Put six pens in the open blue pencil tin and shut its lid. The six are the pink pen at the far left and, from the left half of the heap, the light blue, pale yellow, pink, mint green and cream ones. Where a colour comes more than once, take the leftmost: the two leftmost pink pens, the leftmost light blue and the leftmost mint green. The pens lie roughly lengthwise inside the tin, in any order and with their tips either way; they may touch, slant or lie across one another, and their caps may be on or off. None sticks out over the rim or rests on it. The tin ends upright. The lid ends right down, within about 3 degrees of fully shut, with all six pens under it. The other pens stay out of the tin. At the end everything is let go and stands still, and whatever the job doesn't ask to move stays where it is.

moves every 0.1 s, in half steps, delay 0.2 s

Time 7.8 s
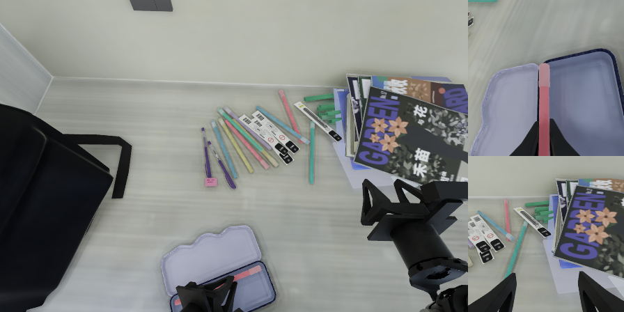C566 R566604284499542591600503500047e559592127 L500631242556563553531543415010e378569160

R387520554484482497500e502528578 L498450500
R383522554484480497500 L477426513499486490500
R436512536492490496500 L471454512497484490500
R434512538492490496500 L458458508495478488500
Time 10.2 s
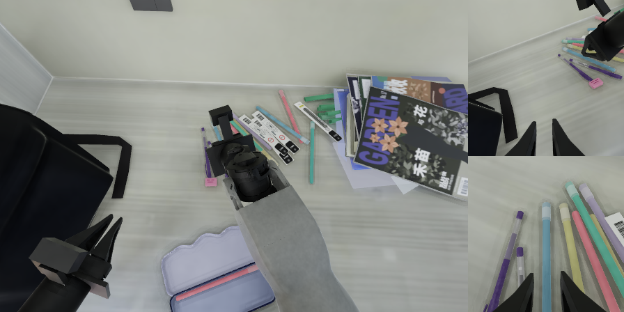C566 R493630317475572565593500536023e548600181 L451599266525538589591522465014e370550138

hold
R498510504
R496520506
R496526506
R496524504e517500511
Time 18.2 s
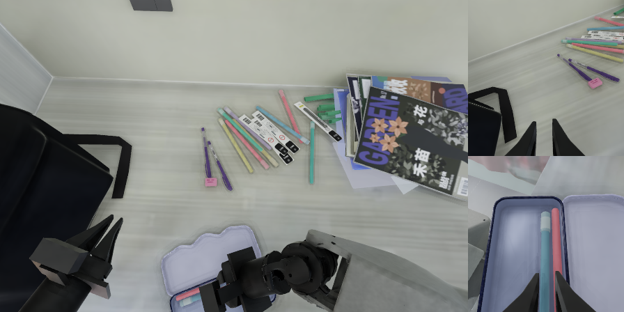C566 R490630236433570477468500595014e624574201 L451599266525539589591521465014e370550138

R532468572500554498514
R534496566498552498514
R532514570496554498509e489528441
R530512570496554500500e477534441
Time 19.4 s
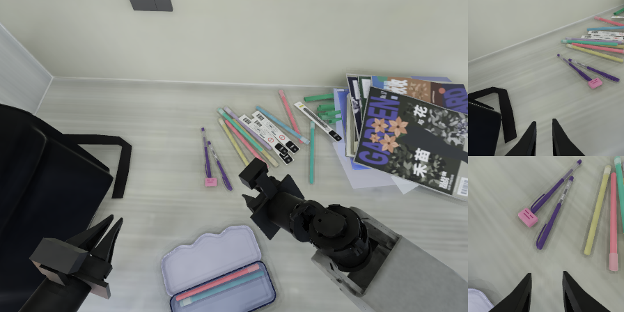C566 R509621288454571553574497568027e606589178 L451599266525539589591521465014e370550138

R492534569496536504500
R481544561498514504500
R481534547
R494526538e504494544
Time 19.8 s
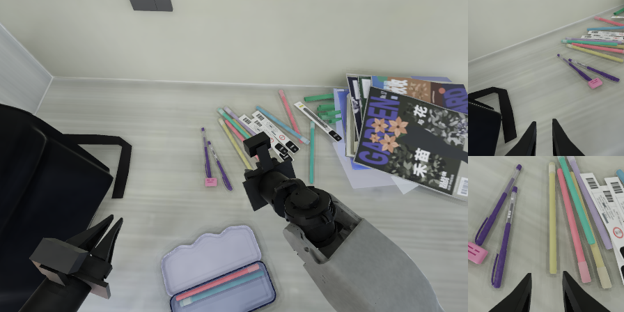C566 R508626299466572561588500548027e592596178 L451599266525539589591521465014e370550138

R497508522e512492531
R501498512
R506496506
R502498502
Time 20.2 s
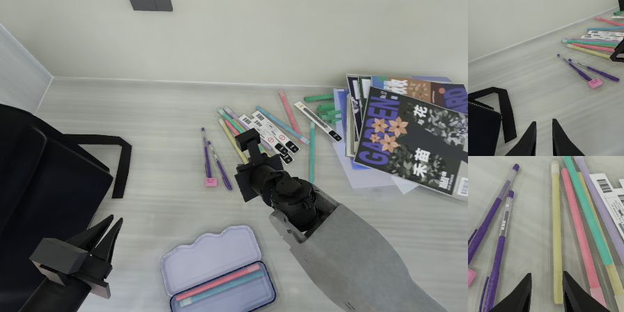C566 R506631304466571562588501547027e590596184 L451599266525539589591521465014e370550138

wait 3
R500504506
R498512508
R497514512
R495514512e507494524
R493514510e511492525
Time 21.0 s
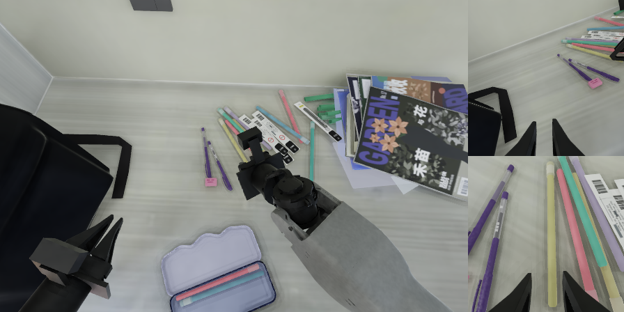C566 R507633306467571562588500547027e591595185 L451599266525539589591521465014e370550138

R495510512
R505510514
R505514510
R500514506
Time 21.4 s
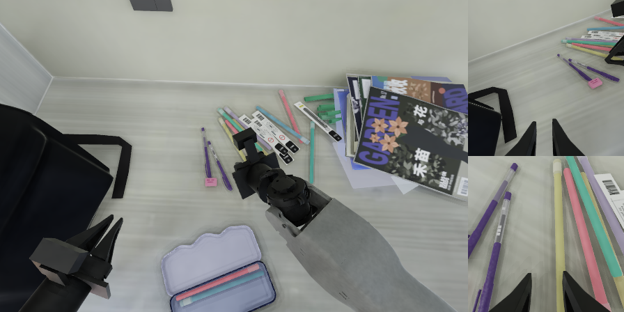C566 R505634307466570562588501547027e591595188 L451599266525539589591521465014e370550138

R500516506e509494520
R502516502498500498473e511494515
R504512498496500498472
R506514494496500498486
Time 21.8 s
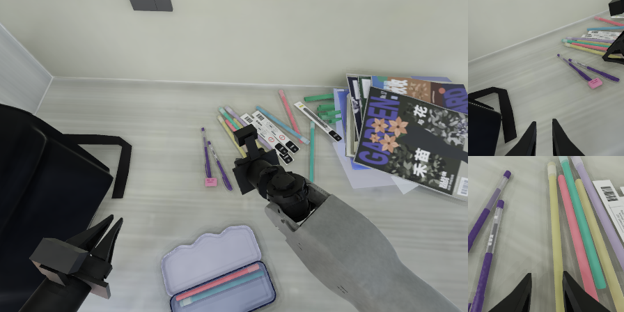C566 R504634309466569564588500547021e591594190 L451599266525539589591521465014e370550138

R502514492
R500508494
R500504496
R502492496
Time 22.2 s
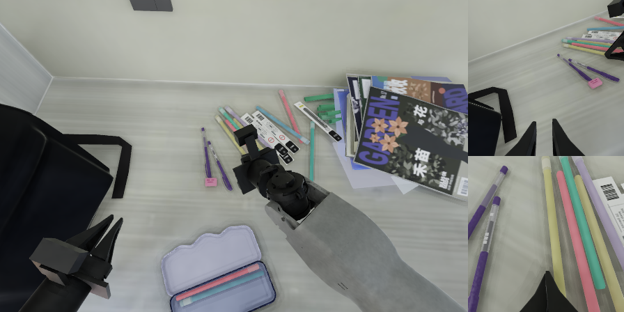C566 R505635310467570563588500547000e592594191 L451599266525539589591521465014e370550138

R502476498
R498460498
R500446504e515492515
R499436488502486500500e554474529
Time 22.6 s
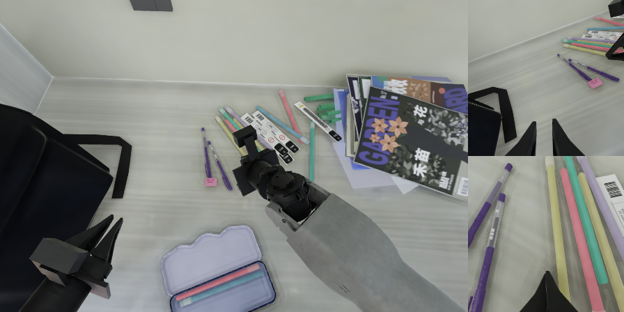C566 R505633308467571562588500547000e594593191 L451599266525539589591521465014e370550138

R503428474502468500500
R513446453504456498500
R521472437506452498500
R518494417504446498500e618420526
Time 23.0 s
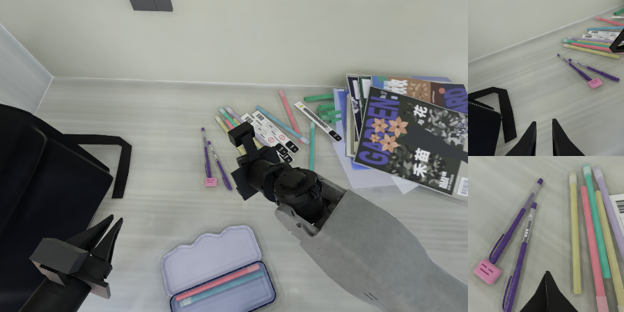C566 R502623302456571555580502560000e603588194 L451599266525539589591521465014e370550138

R515502407502444498500e607418524
R517496411504442498500e594420527
R520488419506444498500
R520486429506448498500
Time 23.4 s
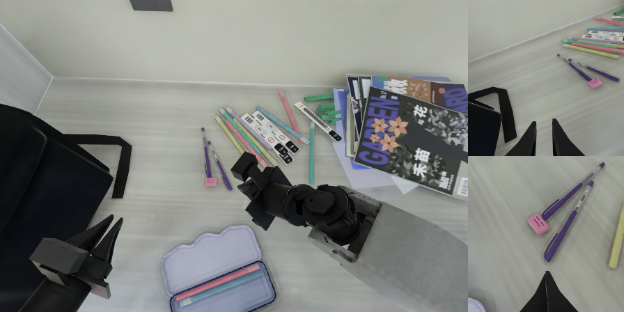C566 R503624280437571532548503588000e623575198 L451599266525539589591521465014e370550138

R512490427504448500500
R506492424504448500500
R504494420504448500500
R506496422502448502500
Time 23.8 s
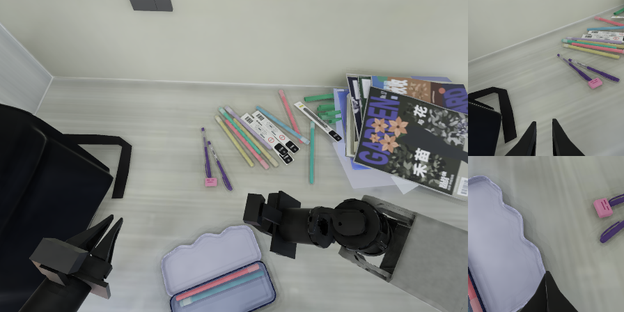C566 R506623263430571507512502599000e634564202 L451599266525539589591521465014e370550138

R504498424502448502500
R507512436504456500500e500496506
R503522442504464500500e494506500
R497528454500480502500
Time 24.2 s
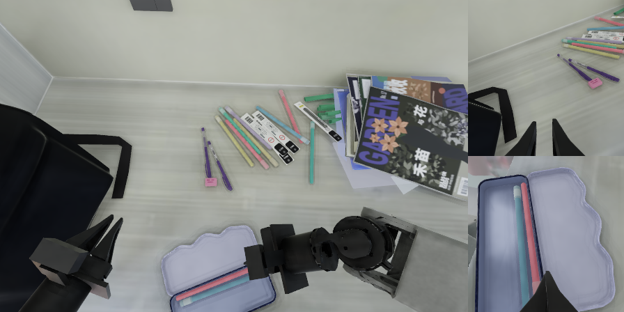C566 R506624245432571482475501597000e637560204 L451599266525539589591521465014e370550138

R498530466498494500500
R497526484
R496522496
R496518502
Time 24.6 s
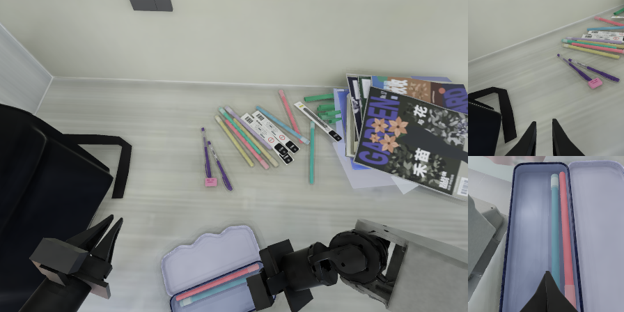C566 R507630238434571476468502595000e636561203 L451599266525539589591521465014e370550138

R494516502
R494508500
R496504498
hold
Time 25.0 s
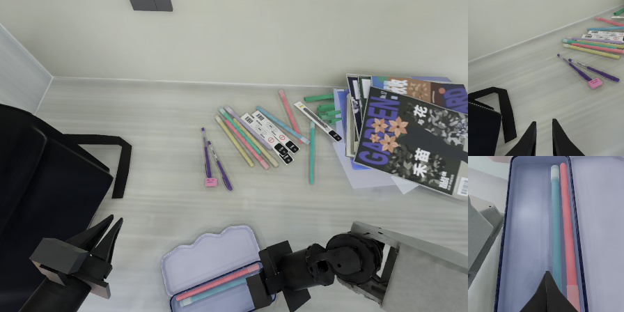C566 R507633239434571476468501595000e636562203 L451599266525539589591521465014e370550138

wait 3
R498476502
R496450502
R499436526502522500500
R505432562502544500500
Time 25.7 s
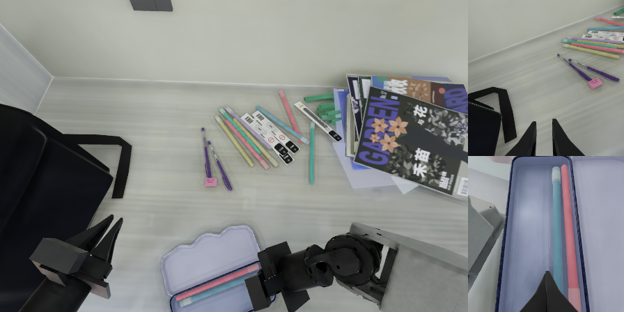C566 R506630237433570476467501594000e636561202 L451599266525539589591521465014e370550138

R515464583502554498524
R514496575498552498524
R510512576496552498518
R504510578496552500500e470544470
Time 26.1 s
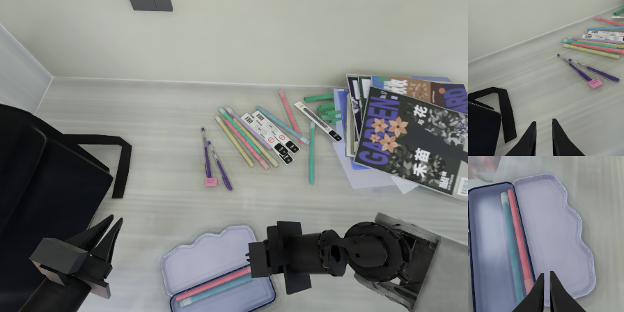C566 R507619253429571500497497600013e638560200 L451599266525539589591521465014e370550138

R501506584496550500500e460552472
R498508582496552502500
R496510578496552502500
R494510574496550502500
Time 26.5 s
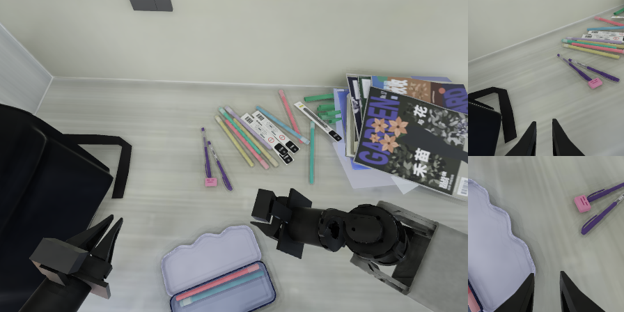C566 R510620275436571530539497592022e631569194 L451599266525539589591521465014e370550138

R494508576496550502500
R494506582498550502500
R488514581496550502500
R482522577496550504500
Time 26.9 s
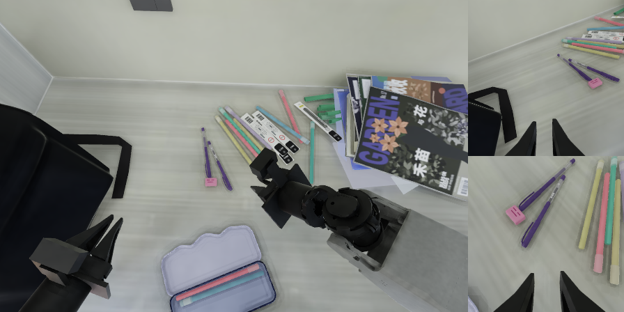C566 R512621293451571551571497571022e618580191 L451599266525539589591521465014e370550138

R474536566496530504500
R467546556496512504500e454510547
R474540539e485494553
R496518540
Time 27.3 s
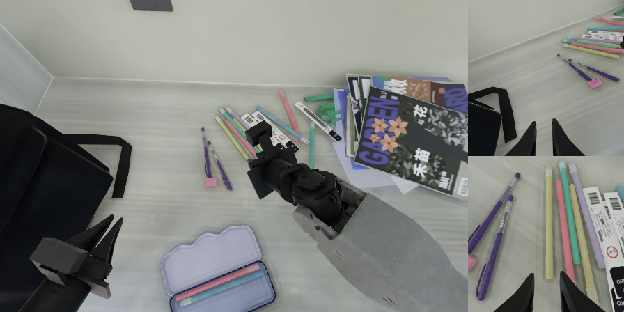C566 R509626304462571559584500554022e604589191 L451599266525539589591521465014e370550138

R510498534
R501498514
R498496504
R498498500
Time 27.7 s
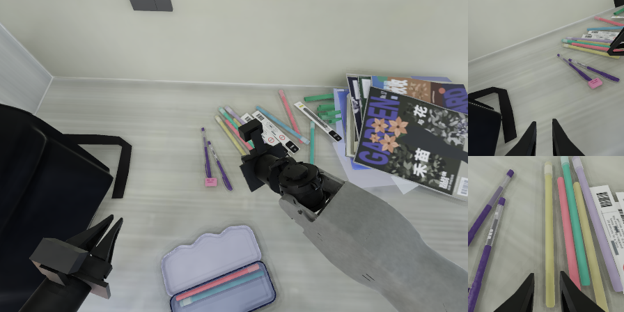C566 R508631310463571559585500553022e602588197 L451599266525539589591521465014e370550138

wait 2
R496506506
R493514510
R493512510
R493510510
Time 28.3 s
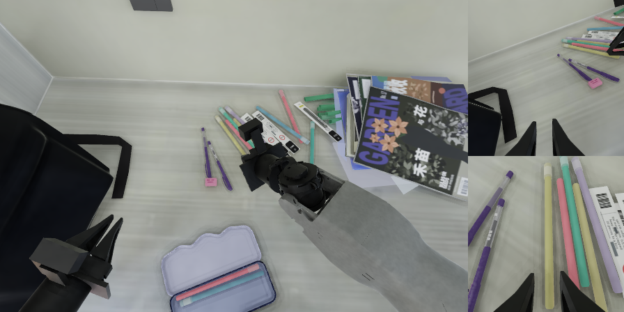C566 R507632310462571559584500554022e602588198 L451599266525539589591521465014e370550138

R493510510e505492522
R493510510e505490524
R499508514
R501506516
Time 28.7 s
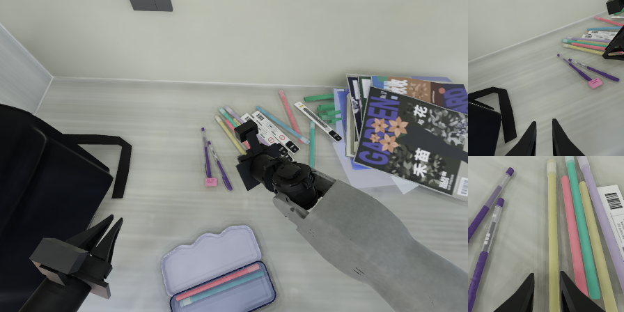C566 R504635311462571559584500554022e601588200 L451599266525539589591521465014e370550138

R499510512500500498500
R501510510
R500508506
R502508500e504496508
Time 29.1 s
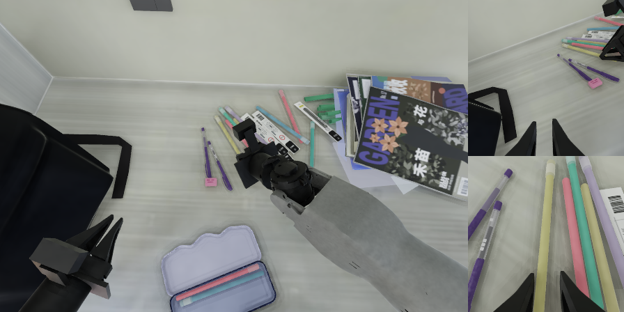C566 R504636313462571559584500554023e601587202 L451599266525539589591521465014e370550138

R502508498e506496506
R504506500
R504504500
R502506498
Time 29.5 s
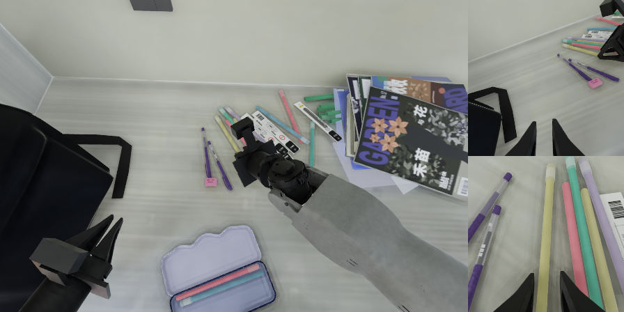C566 R504636314462571560584499554023e600587204 L451599266525539589591521465014e370550138

R502504500
hold
R502504498500500500477
R500504500500500500477
R504502502500500498490
R504502502500500498491
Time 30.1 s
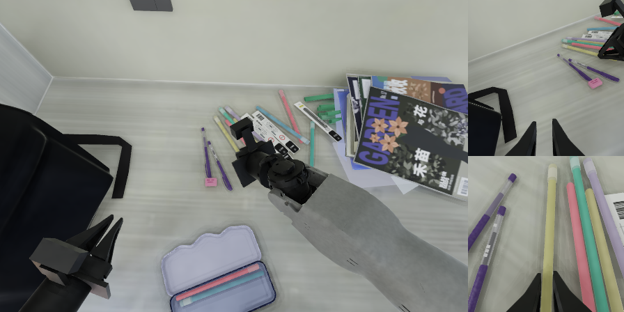C566 R503636313460570559584501555009e600587204 L451599266525539589591521465014e370550138

R504502500500500498491
R504502500500500500491
R504488500
R504474500
R502456500
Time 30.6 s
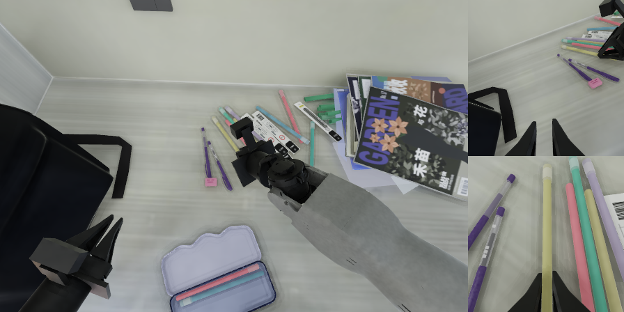C566 R503636314461571559584501555009e600587204 L451599266525539589591521465014e370550138

R496442500
R489426485502486504491
R488420467502470504491e566454528
R497442440502456502491e594436527
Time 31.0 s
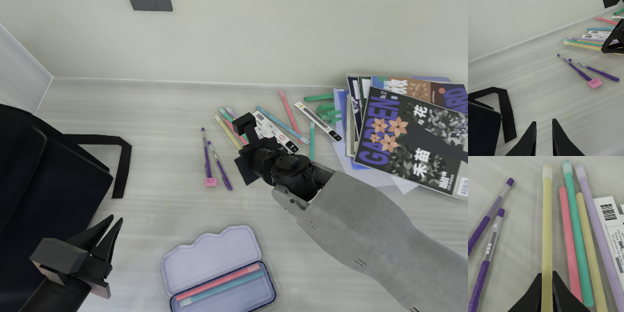C566 R504630312462572558583500555009e604585204 L451599266525539589591521465014e370550138

R510464425504452500491
R513480415506450500491
R507488405504448502491
R501488402502448502491
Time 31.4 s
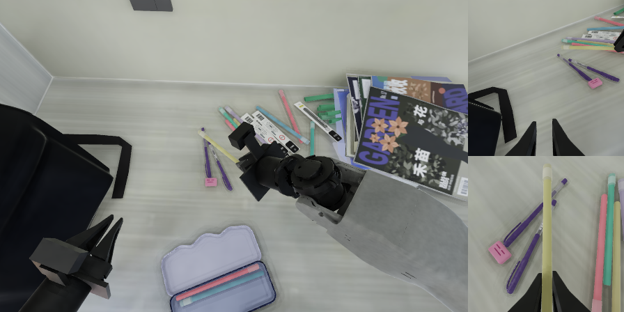C566 R503622298446572543563501578009e618575208 L451599266525539589591521465014e370550138

R501482410504450502491
R499480412504448504491
R497482410502448504491
R497484408502448502491
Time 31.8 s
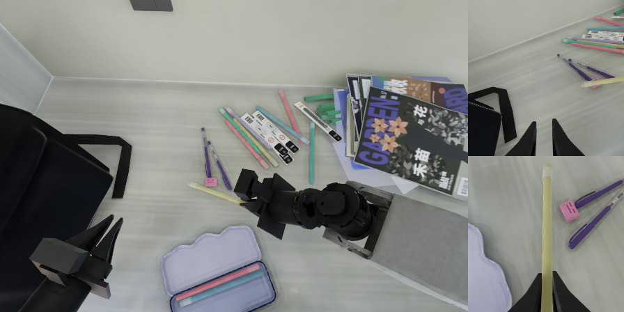C566 R504624276434573520531501595009e630565208 L451599266525539589591521465014e370550138

R497486404502448502491
R495488404502448504491e512484503
R495492406502448504491e506492502
R493508416500458504491
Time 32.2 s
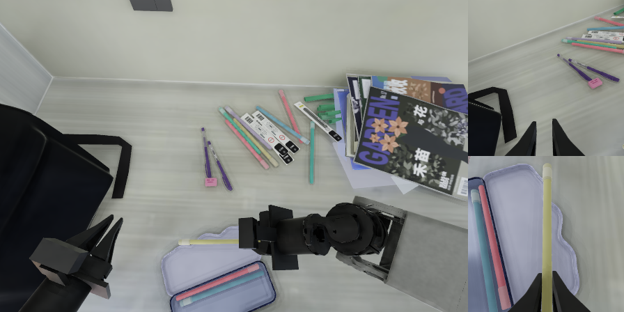C566 R504624254432573492490501599009e635558209 L451599266525539589591521465014e370550138

R494520424500466504491
R493518450500482504491
R494514470500494502491
R493512486
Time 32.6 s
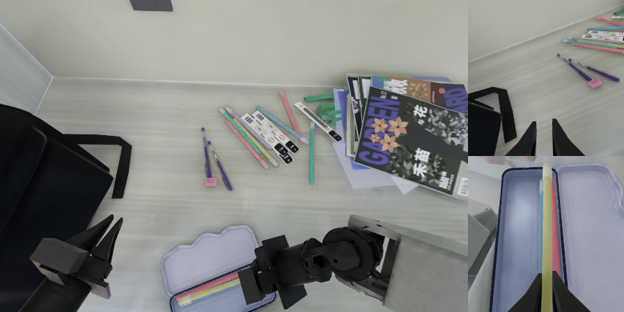C566 R505629239435572477468501595009e636558209 L451599266525539589591521465014e370550138

R491514490
R492514492
R489510491
R489504491
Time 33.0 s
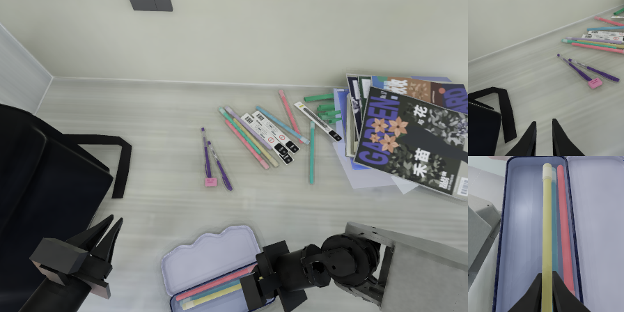C566 R506632239435573478469501595009e636559208 L451599266525539589591521465014e370550138

R491502490
R492496494
R492494496
R494494494
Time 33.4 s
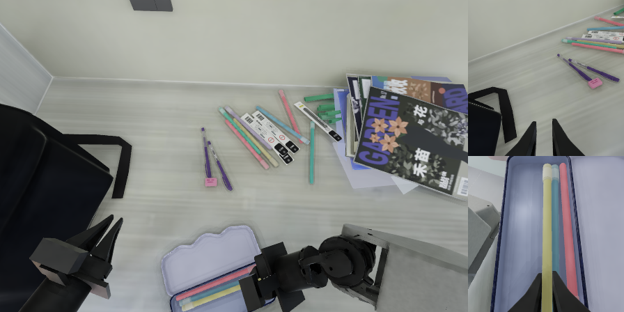C566 R505634238434572477468501595009e635559208 L451599266525539589591521465014e370550138

R496496494
R498498496
hold
hold
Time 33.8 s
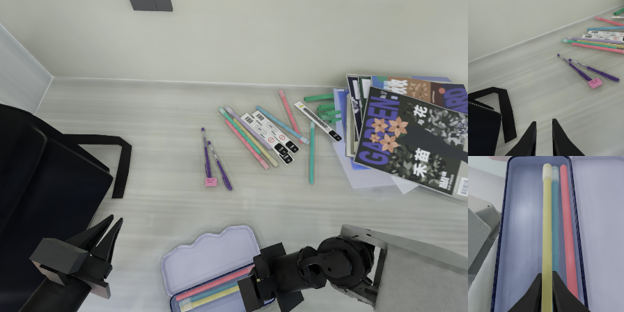C566 R505633238434572477468501595009e635560208 L451599266525539589591521465014e370550138

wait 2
R496498500
R492494498
R492494496500500500514
R496498498500500500505
hold
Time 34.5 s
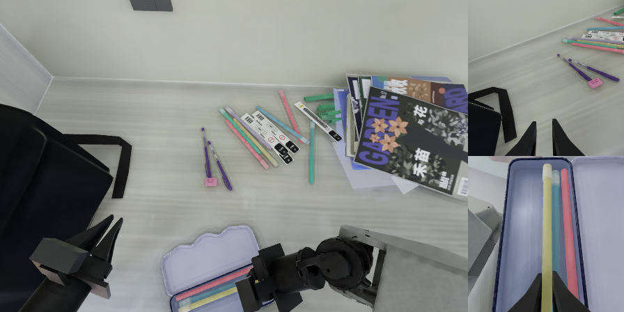C566 R503633237434572477467500595010e634560208 L451599266525539589591521465014e370550138

hold
hold
hold
hold
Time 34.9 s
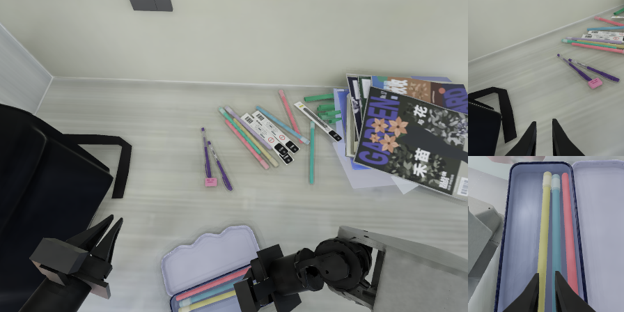C566 R503632237434572477467500594014e634560208 L451599266525539589591521465014e370550138

R500476502
R500454502
R510436528502518502500
R523434563502540500500
R539466586502552498505
R543496582498550498505
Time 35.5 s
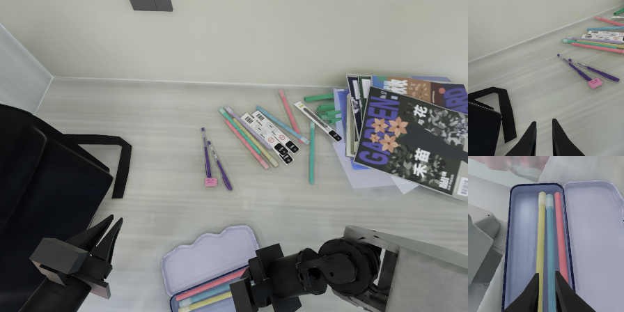C566 R502623241432571483475499597014e636559207 L451599266525539589591521465014e370550138

R540514580496550498500
R539512584496550500500e498522460
R537508588498550500500e490528462
R537512588498552500500
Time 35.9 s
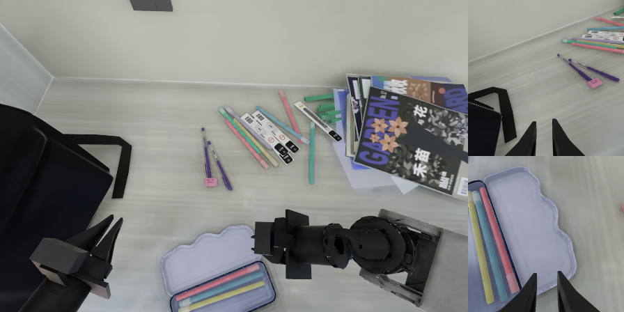C566 R511620262431571512516499599018e639558201 L451599266525539589591521465014e370550138

R532514580496550500500
R528512579496548500500
R529508585498550500500
R529506591500550502500
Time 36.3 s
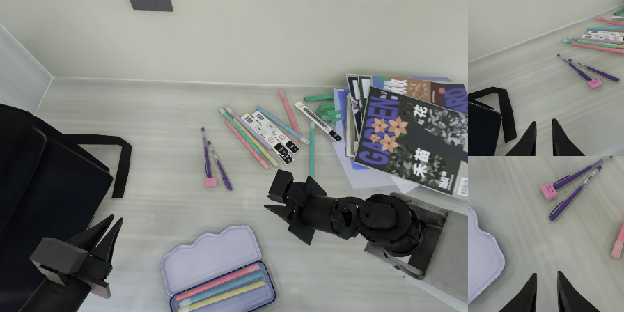C566 R518620280439571534547499588018e637563197 L451599266525539589591521465014e370550138

R519518583498546502500
R510530580496542502500
R491538563496522502500
R476544545498506502500
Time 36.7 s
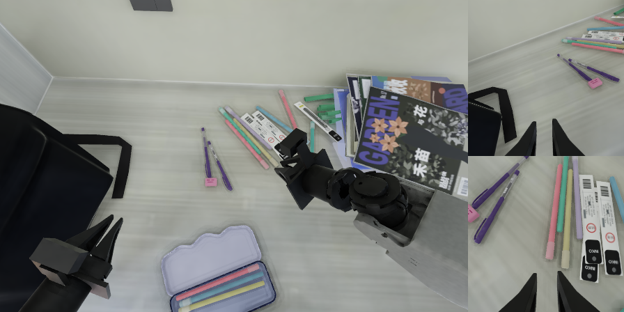C566 R525622302456571555577498564018e628572196 L451599266525539589591521465014e370550138

R478536529
R486522529
R493506518
R497498512
